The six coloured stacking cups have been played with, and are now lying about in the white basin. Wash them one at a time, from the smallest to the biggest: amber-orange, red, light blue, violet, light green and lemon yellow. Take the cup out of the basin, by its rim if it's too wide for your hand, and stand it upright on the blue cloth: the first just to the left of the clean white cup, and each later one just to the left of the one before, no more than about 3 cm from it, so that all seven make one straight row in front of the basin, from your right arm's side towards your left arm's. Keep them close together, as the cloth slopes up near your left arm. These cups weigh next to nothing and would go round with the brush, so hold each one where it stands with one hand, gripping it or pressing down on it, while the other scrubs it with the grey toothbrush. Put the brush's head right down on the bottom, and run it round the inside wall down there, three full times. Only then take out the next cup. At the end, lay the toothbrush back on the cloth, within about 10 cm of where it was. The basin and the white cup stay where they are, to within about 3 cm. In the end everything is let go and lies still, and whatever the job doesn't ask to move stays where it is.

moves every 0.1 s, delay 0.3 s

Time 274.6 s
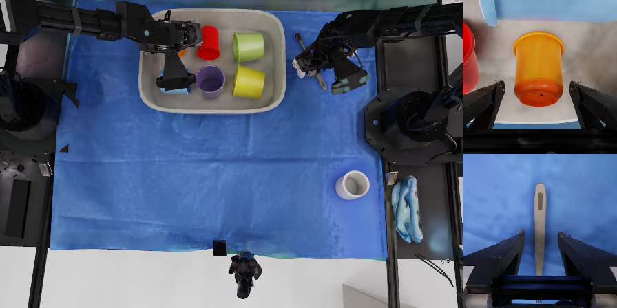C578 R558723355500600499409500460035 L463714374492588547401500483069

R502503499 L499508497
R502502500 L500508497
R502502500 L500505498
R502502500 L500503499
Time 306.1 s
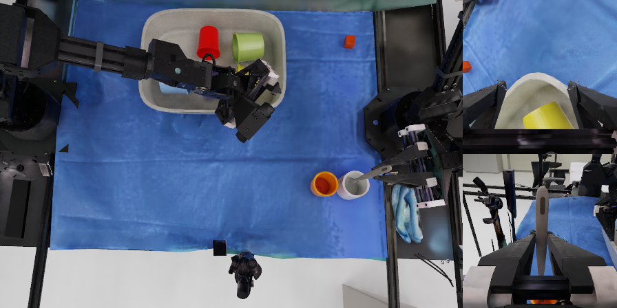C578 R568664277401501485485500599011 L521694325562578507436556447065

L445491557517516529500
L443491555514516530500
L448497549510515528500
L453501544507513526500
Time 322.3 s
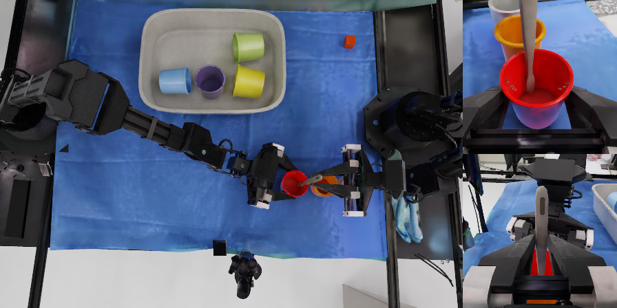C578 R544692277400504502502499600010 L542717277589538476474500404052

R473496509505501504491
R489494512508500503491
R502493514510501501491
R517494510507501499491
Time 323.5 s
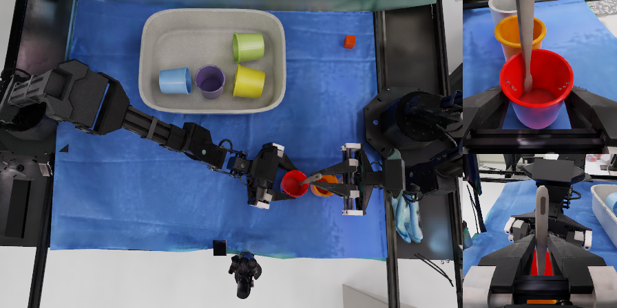C578 R544691278400504503502496600010 L542717277589538476474500403052

R499495495
R499496496
R499497498
R499498499
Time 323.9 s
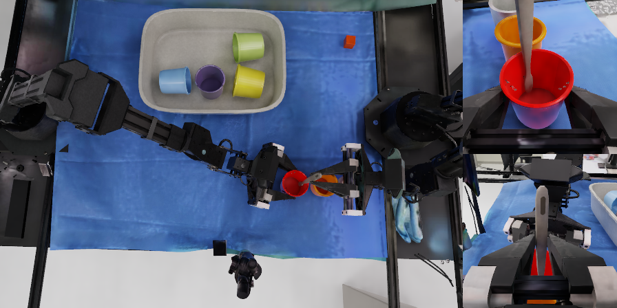C578 R544691278400504504504498600010 L542717277589538476474500403052

R499498499
hold
hold
hold
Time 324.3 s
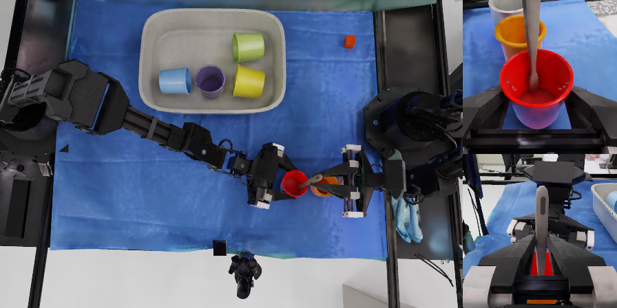C578 R544691277400503503503499600010 L542717277589538476474500403052

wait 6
R491500497500500501491
R482500492500500503491
R481495499
R485489508
R492475508
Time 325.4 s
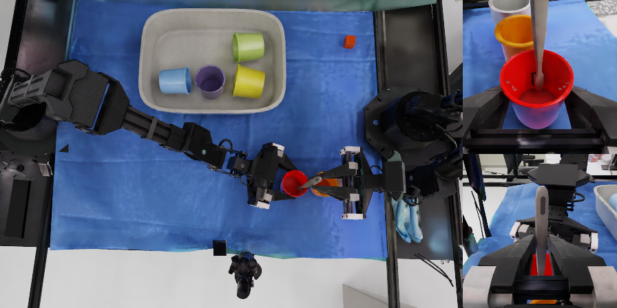C578 R543690276400502503503500600010 L542717277589538476474500403052

R497463506
R500455503 L500499500500500500518
R500450503 L500499500500500500518
R509456502 L501498500500500500515
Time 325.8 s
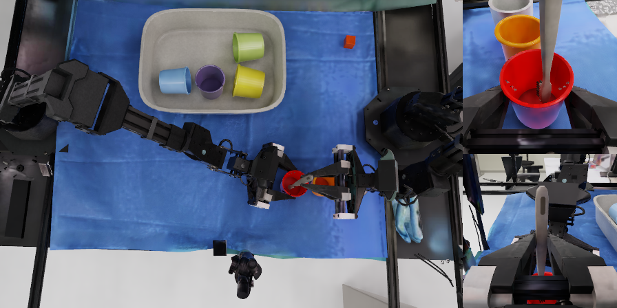C578 R538684276400500503503500600010 L542717277589538476474500403052

R518465502 L503490499
R524480499 L499489499
R526492499 L495490501
R516498499 L485484504
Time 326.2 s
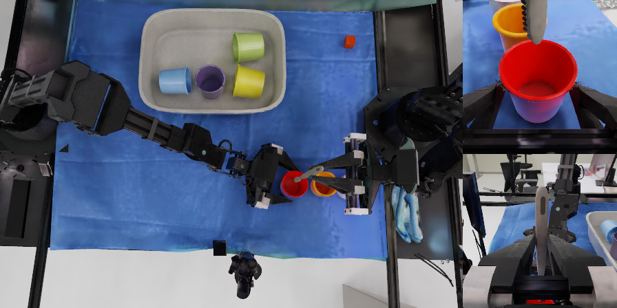C578 R540668278400500504504499600010 L541720277588540476474500403068

R507502500 L477476506499500497500
R501504501 L470453511499499496500
R501504500 L466437515500499497500
R500504500 L471433534503496503500
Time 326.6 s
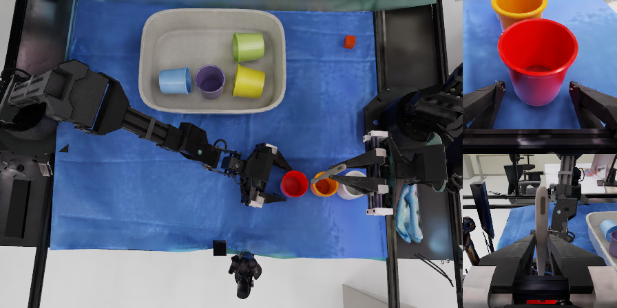C578 R547663277400500503503502600010 L536723278587543476474499403069

R500504500 L478438552507493509500
R500503499 L478453568509490516500
L474465574509490520500
L466477571508491525500
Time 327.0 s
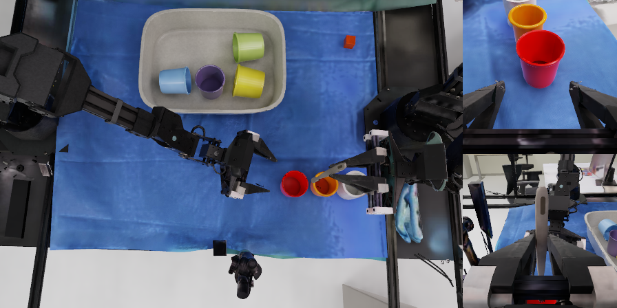C578 R547664278400500504504501600010 L525707285586547479476501403069

L460484566506491528500
L455486563503492530500
L453484560503493531500
L450481558500494533500
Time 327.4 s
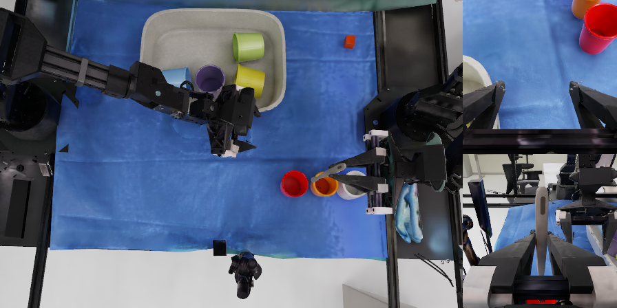C578 R547664278400500503503500600010 L514700309570572495485507401069

L448479554498495535500
L445475551493496537500
L443473547490496539500
L447484538487496537500
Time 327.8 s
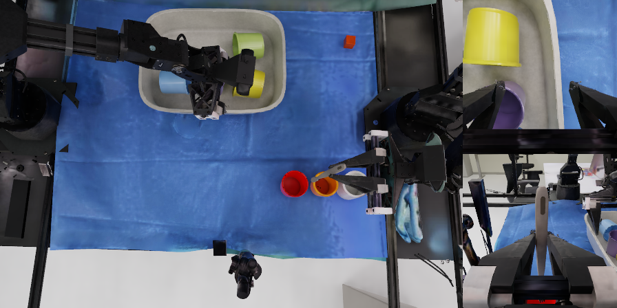C578 R547664278400500503503500600010 L495699330532595502491505401069

L450491531486497535500
L468507515490499521500
L483518504495499508500
L495516497
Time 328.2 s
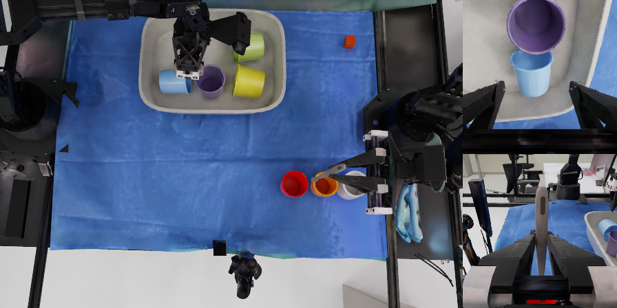C578 R547664278400500503503500600010 L475692346486599491497490401069

L498509497
L499503498
L499501498
L499501498
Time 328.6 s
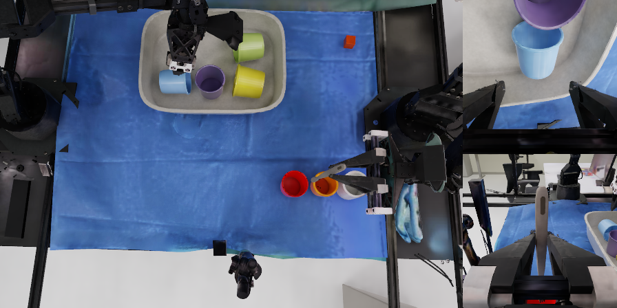C578 R547664278400500503503500600010 L469696348474595484500484401069

hold
hold
hold
L498508499
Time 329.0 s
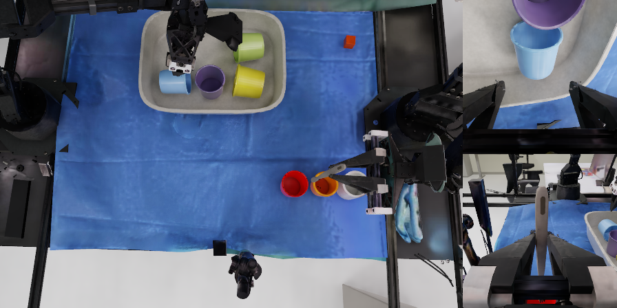C578 R547664278400501503503500600010 L469696348474595484500483401069

L496515498
L494527496500501500500
L492534495500502501500
L491540494
L489542493
L491535494
